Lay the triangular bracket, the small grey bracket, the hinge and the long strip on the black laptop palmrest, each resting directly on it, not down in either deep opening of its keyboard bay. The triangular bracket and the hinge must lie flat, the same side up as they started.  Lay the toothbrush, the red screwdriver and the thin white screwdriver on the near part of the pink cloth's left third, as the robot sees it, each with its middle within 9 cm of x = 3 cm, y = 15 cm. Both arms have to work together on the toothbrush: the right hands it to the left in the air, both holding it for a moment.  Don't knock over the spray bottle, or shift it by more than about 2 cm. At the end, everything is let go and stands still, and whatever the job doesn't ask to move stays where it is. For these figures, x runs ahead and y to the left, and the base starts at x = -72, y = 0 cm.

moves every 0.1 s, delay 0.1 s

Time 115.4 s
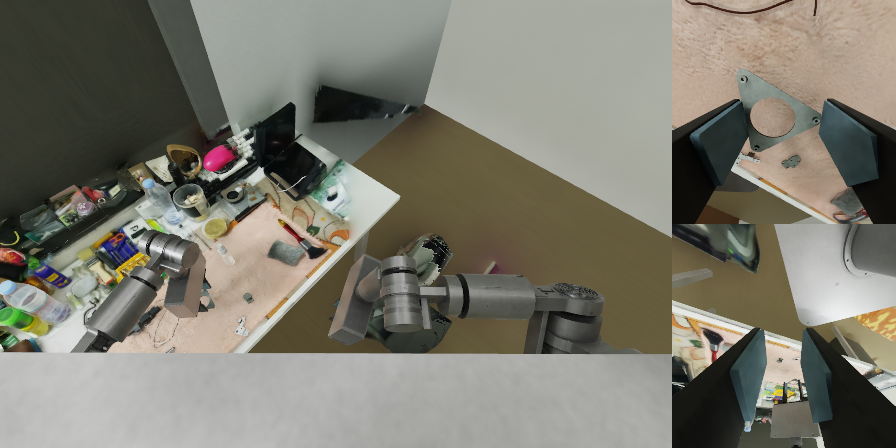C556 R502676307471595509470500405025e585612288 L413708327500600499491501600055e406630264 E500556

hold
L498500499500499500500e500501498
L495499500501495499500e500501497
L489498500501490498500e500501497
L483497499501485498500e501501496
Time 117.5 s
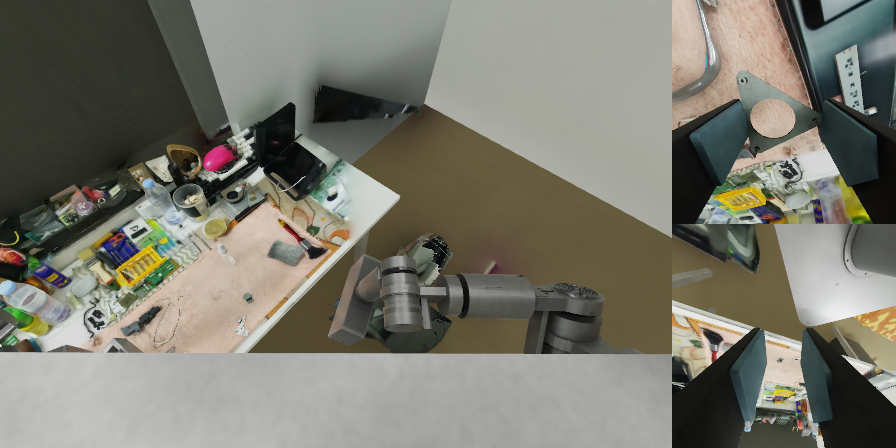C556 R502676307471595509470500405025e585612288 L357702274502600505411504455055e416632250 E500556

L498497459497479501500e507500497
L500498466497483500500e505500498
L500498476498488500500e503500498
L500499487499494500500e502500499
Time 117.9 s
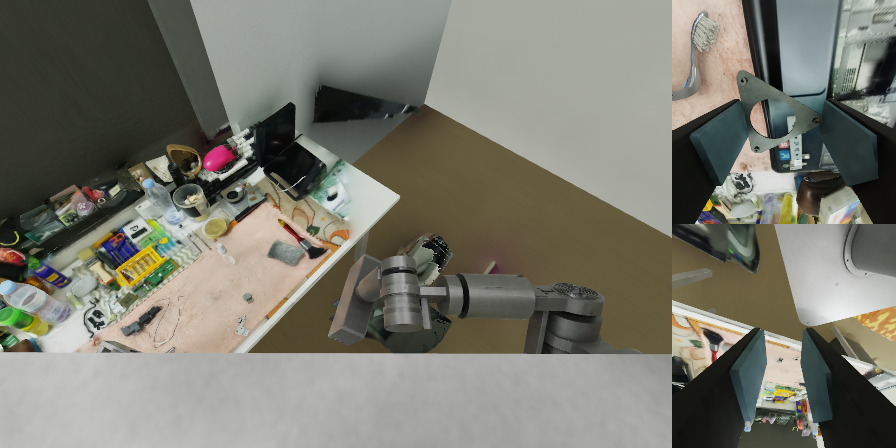C556 R502676307471595509470500405025e585612288 L356701258501600502427502432055e418632249 E500556

L500500495e501500500
hold
hold
hold
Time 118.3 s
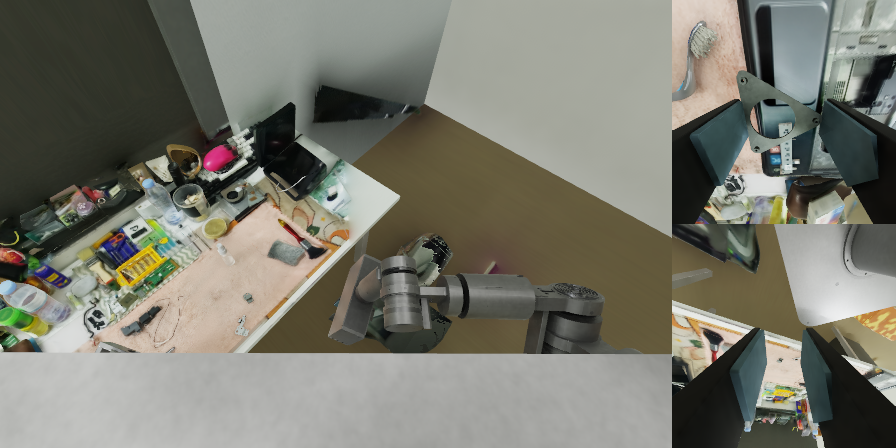C556 R502676307471595509470500405025e585612288 L356701254501600501431501428055e419632249 E500556

hold
L499513498e500501495
L499536493e499503488
L501538491e499503487
L502518494e500501493
L501503498
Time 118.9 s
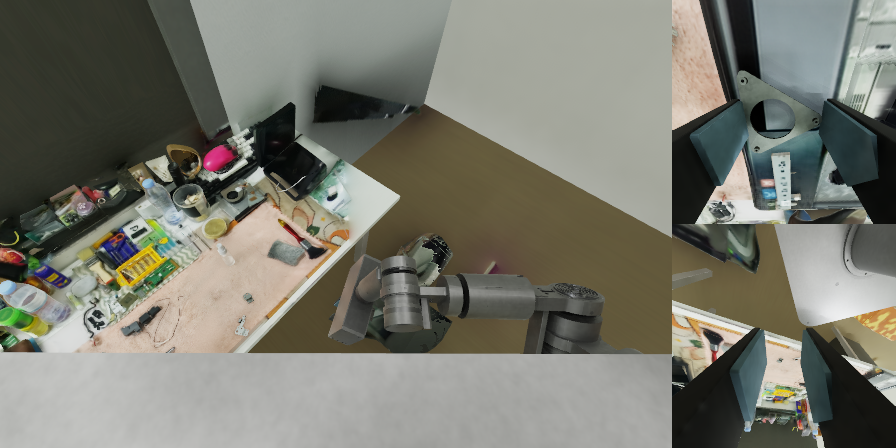C556 R502676307471595509470500405025e585612288 L357712252501600500431501428056e419632245 E500556

hold
hold
hold
L500501500500500500514
L500501500500500500510
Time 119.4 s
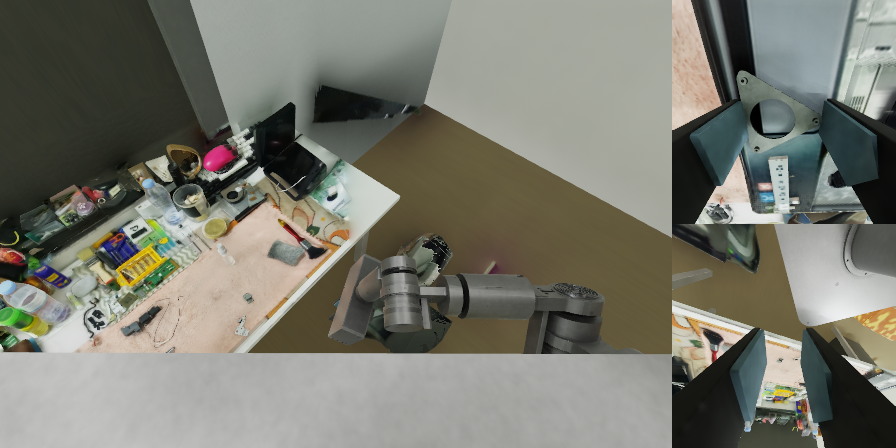C556 R502676307471595509470500405025e585612288 L357713252501600500431501428056e418632245 E500556

hold
hold
hold
hold
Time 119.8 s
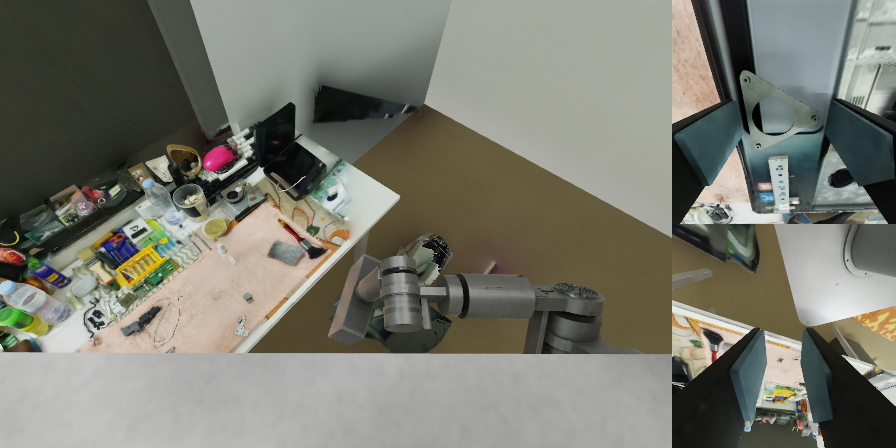C556 R502676307471595509470500405025e585612288 L357713252501600500431501428066e419632245 E500556

hold
L500496499
L500491499
L500489500e503497518
L500487500e503495523
L501487503
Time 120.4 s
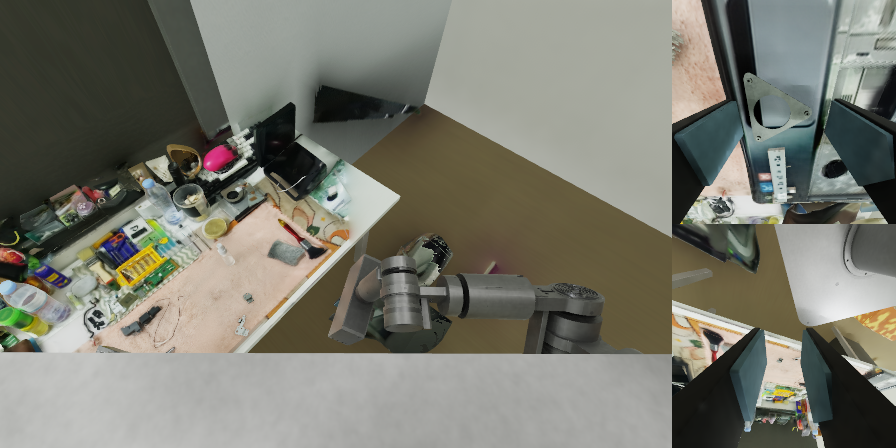C556 R502676307471595509470500405025e585612288 L356710251501600500431501428066e419632248 E500556

L500487501
L499490500
L499496500e500497511
Le501497511
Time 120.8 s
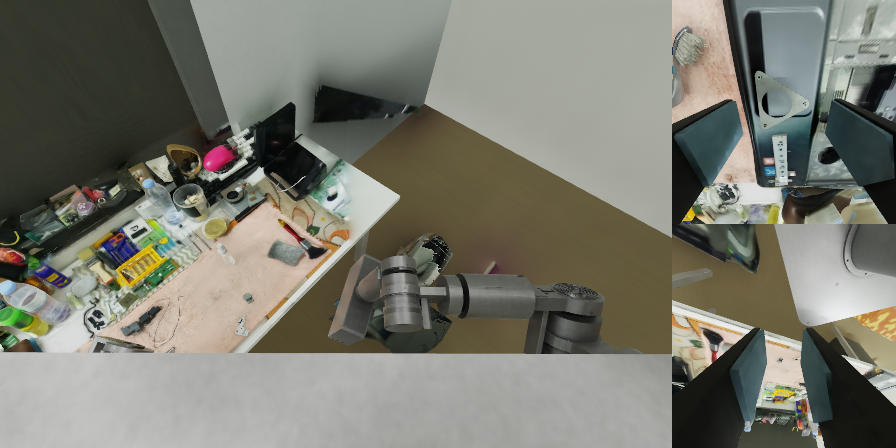C556 R502676307471595509470500405025e585612288 L357704251501600500431501428066e419631252 E500556

hold
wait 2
L500500502e501500500
L501501506500504500500e501500499
L502502512500510500500e501501499
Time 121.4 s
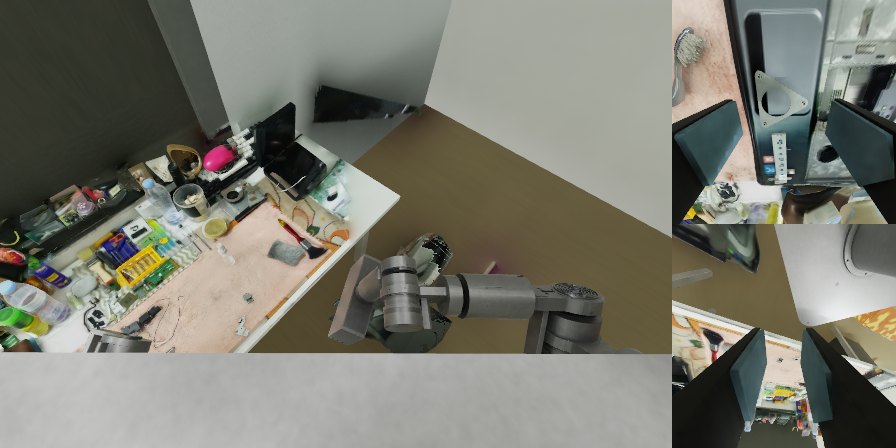C556 R502676307471595509470500405025e585612288 L356704252501600501431501428066e419630254 E500556

L502502518500514499500e500501498
L504502523500518499500e500501497
L507503527500522499500e501501497
L511504531499525498500e501501497
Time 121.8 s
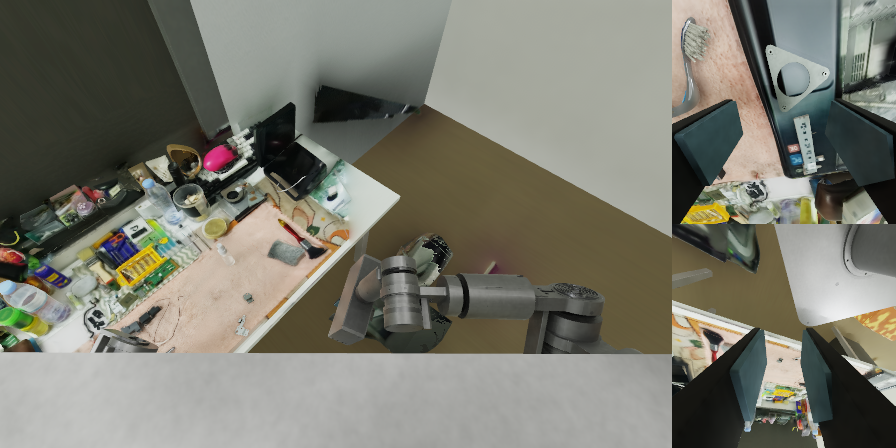C556 R502676307471595509470500405025e585612288 L357704261501600501415501447066e419630253 E500556

L514504535499528499500e501501497
L518504537500530499500e502501497
L524503538500532498500e502501497
L529503539500534498500e502501498
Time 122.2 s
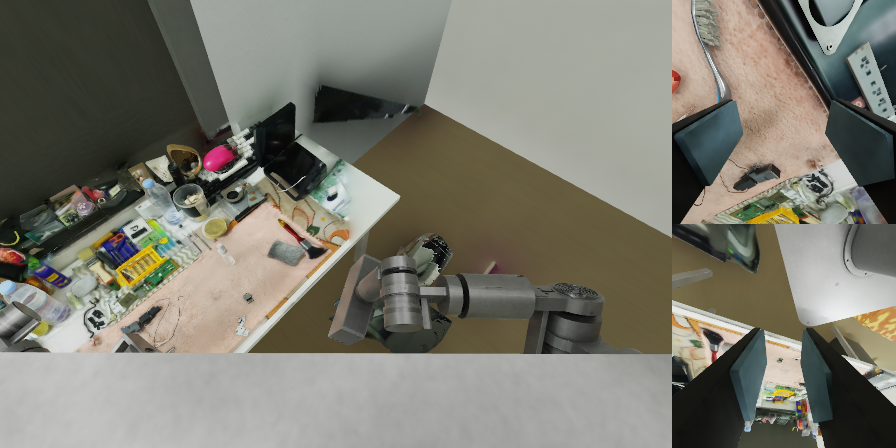C556 R502676307471595509470500405025e585612288 L363705274503600499402502482066e420631252 E500556

L534503539500535498500e503501498
L539502538500536498500e503501499
L543502536500537498500e504501499
L547501533501536498500e505501499
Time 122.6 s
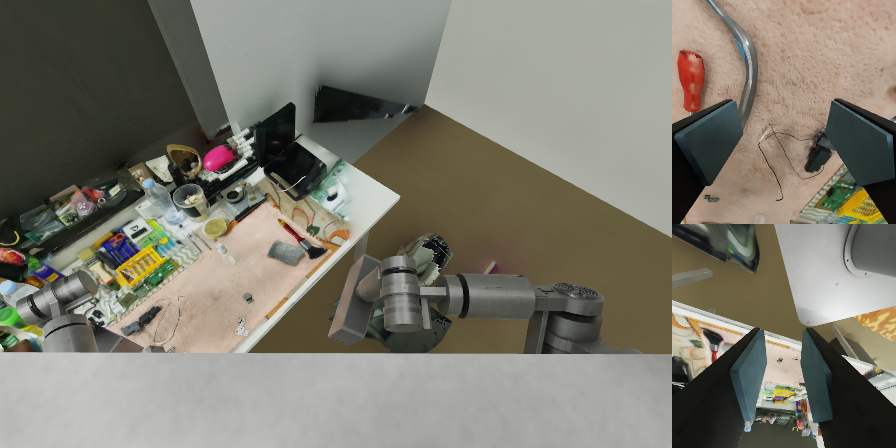C556 R502676307471595509470500405025e585612288 L380707294504600497410505543066e421631251 E500556

L549499529501536498500e507500499
L551498525501535499500e507500500
L552497523502534499500e507500499
L552497518502533499500e507500500
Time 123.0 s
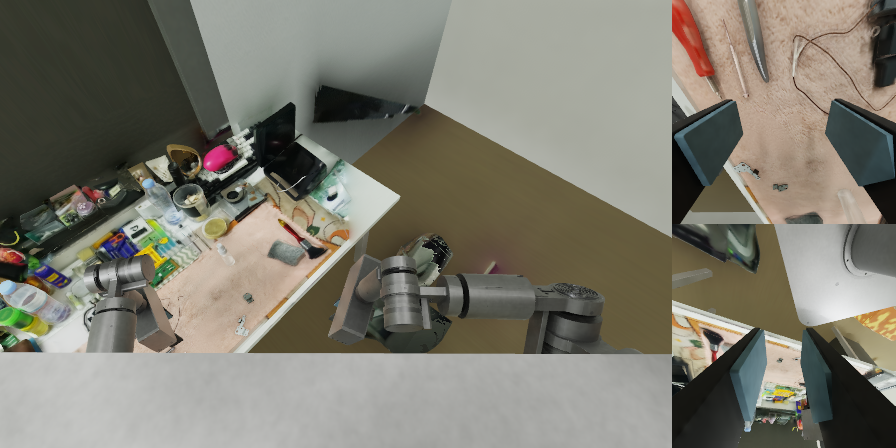C556 R502676307471595509470500405025e585612288 L399706305504600496441506580066e423631251 E500556

L549496514502530499500e507500500
L547495511502528499500e507499501
L543494509502525499500e507499501
L538494506502522499500e506499500
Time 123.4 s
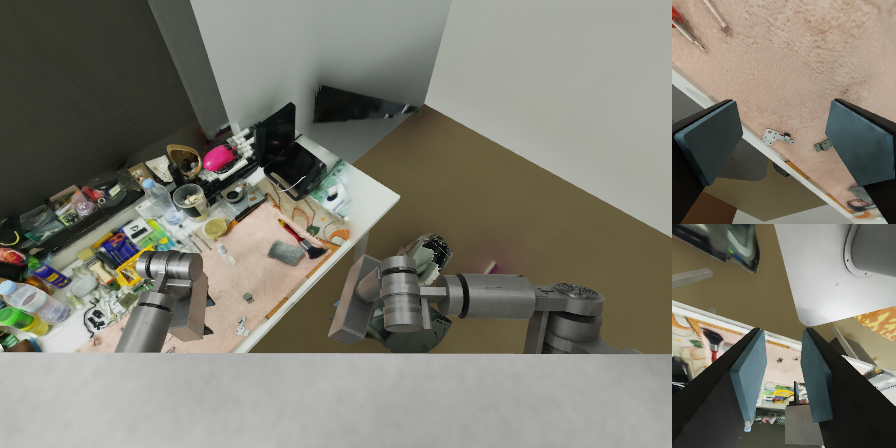C556 R502676307471595509470500405025e585612288 L423704313504600497489503599066e427631251 E500556

L533495504502519500500e506500499
L526496502502514500500e505500499
L519497501501510500500e503500499
L511499500500506500500e502500500
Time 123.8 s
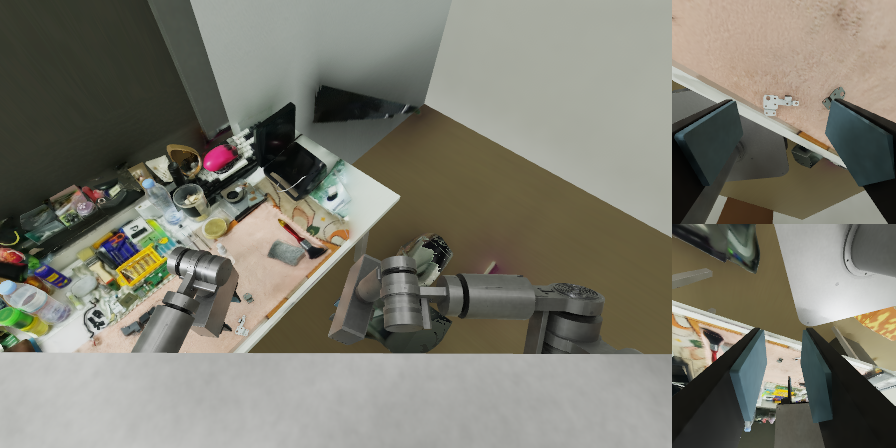C556 R502676307471595509470500405025e585612288 L435702314504600499514500599066e429631252 E500556

L504500500e501500499
hold
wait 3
L501509501e494502500
L502529500501501500500e481506501
